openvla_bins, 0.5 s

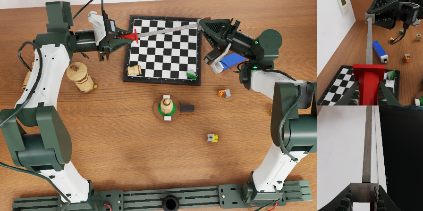R 125 -228 753, -89 -45 5, 3 -15 -99, 24. L -84 -190 739, 95 -16 28, 20 97 -14, 20. Camera 895, -1 -33 -94

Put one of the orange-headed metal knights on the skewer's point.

119 130 127 128 128 128 0 128 128 127 129 127 128 0
